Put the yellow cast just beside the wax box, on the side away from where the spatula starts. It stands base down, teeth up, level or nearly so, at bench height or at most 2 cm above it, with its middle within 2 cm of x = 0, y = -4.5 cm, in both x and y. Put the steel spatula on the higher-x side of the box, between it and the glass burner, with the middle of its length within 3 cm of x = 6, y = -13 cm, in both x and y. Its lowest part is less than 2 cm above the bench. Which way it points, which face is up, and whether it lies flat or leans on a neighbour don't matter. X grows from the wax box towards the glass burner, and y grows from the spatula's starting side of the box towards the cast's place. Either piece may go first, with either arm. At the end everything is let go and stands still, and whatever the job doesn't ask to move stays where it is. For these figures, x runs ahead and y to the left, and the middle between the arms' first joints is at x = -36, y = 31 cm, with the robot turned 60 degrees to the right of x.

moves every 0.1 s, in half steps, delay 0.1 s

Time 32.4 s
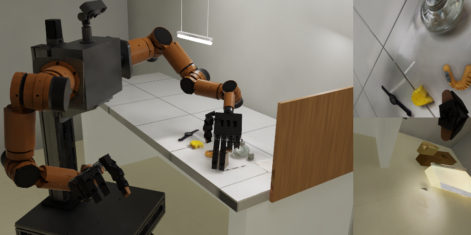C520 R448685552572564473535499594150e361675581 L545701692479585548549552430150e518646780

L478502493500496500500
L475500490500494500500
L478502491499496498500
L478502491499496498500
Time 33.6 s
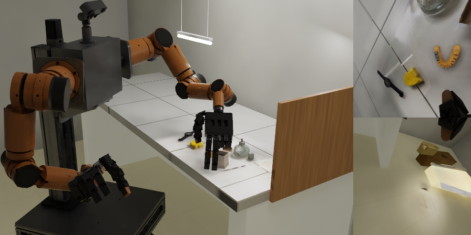C520 R448685552572564473535499594150e361675581 L534698688475585546553552433150e512653781

L508498510501512502500
L507498508499510503500
L504498505499508503500
L502498506501506502500
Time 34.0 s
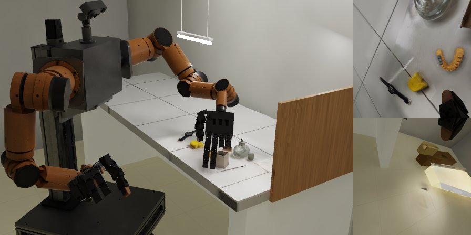C520 R448685552572564473535499594150e361675581 L535698690479585548547552429150e514650780

L505498507500506500500
L505500507500508500500
L504498505501506502500
L504498505499506503500
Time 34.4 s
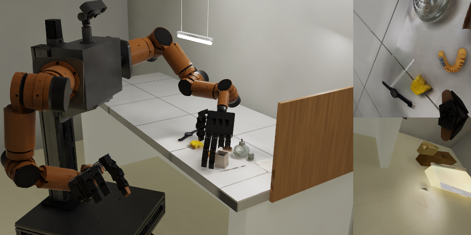C520 R448685552572564473535499594150e361675581 L536698691481585549543552426150e516648780

L502500506
L501498504500504500500
L503500503500506500500
L503498503
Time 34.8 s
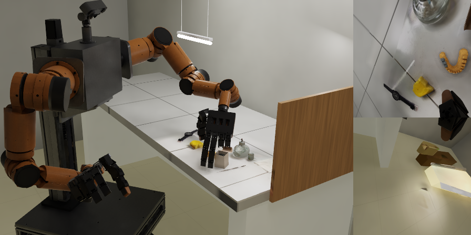C520 R448685552572564473535499594150e361675581 L536698692482585549540552425150e517647779

L501498504501504502500
L501500504
L503498503500504500500
L503500503500506500500
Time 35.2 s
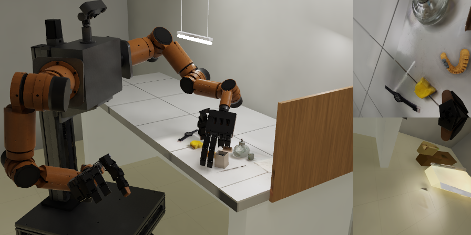C520 R448685552572564473535499594150e361675581 L537698693483585550537553424150e518645779

L503498503498504501500
L501498504498504501500
L502500506501504502500
hold
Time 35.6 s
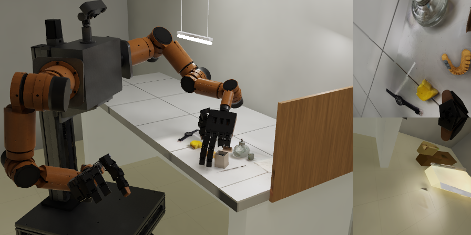C520 R448685552572564473535499594150e361675581 L537697694484585550534552422150e519644778

hold
hold
hold
L506502498499496498500
L511502496501494497500
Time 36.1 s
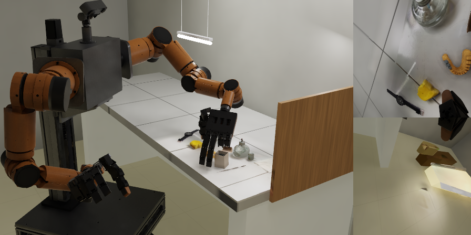C520 R448685552572564473535499594150e361675581 L538697694484585550534552422150e519643778

L512504498501494497500
L512502498499492498500
L510504498502494499500
L510502498502494499500
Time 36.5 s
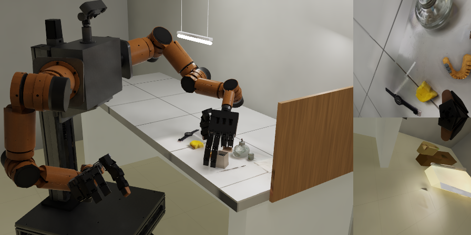C520 R448685552572564473535499594150e361675581 L540698694483585550539552424150e519644779

L508500497
L506502500499496498500
L506500498
L506504500502496499500
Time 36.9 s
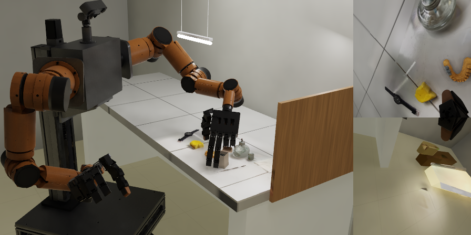C520 R448685552572564473535499594150e361675581 L542698693482585549542552426150e519644779

L506502498
L506500498499498498500
L504500499
L504502501500496500500
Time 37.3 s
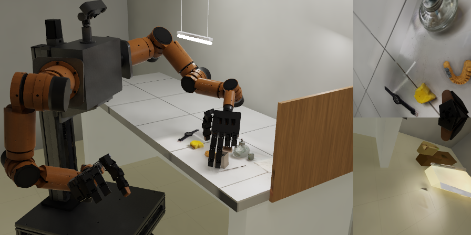C520 R448685552572564473535499594150e361675581 L543698693481585549544552427150e519644779

L504502499
L504502499502498499500
L504500499502498499500
L504500499499498498500
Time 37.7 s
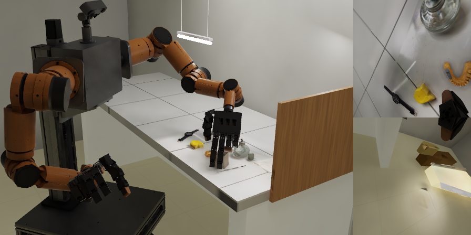C520 R448685552572564473535499594150e361675581 L544698693480585549546553428150e519644779

L504500499499496498500
L504502501
L506502500
L504502499500498500500
